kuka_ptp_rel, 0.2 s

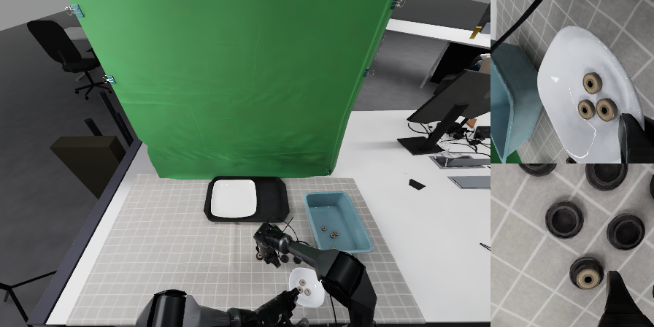R joints 47 111 -78 -6 63 106, 257 -44 54, 2 -9 -100, -82 -57 3, 29. L joints -88 101 -50 95 22 -26, 106 -123 82, 39 -63 -67, -37 55 -75, 3. Camera -48 33 923, 69 1 -72, 0 -100 -2

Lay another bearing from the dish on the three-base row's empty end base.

R: PTP_REL {A1 0.31, A2 -6.19, A3 5.99, A4 -0.65, A5 -0.19, A6 -4.64}
R: GRIP(28.0)
L: GRIP(0.0)
